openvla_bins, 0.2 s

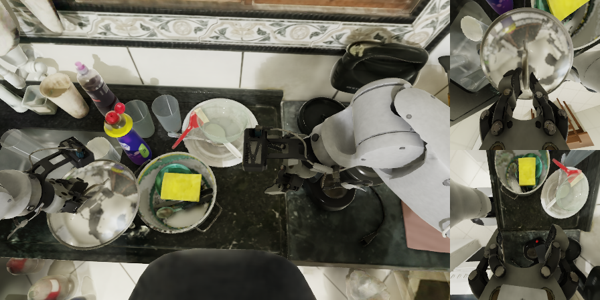R 91 40 526, -50 30 81, 7 -92 39, 94. L -338 111 598, 15 19 97, 80 55 -24, 13. Camera 804, 0 -40 -92

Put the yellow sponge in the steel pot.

128 128 128 128 128 128 200 140 127 129 128 128 128 0
